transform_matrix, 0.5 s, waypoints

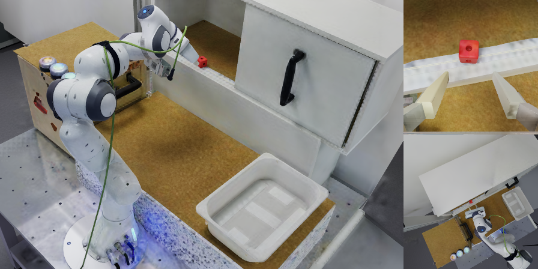R 545 167 482, 62 -11 -77, -18 -98 0, 66. Camera -610 -876 1437, 58 48 -66, 68 -73 6
matrix: 0.760 -0.177 0.625 0.545 -0.140 -0.984 -0.109 0.167 0.634 -0.004 -0.773 0.482; gripper: 0.066

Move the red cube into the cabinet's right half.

matrix: 0.753 -0.181 0.633 0.596 -0.142 -0.983 -0.113 0.158 0.643 -0.005 -0.766 0.453
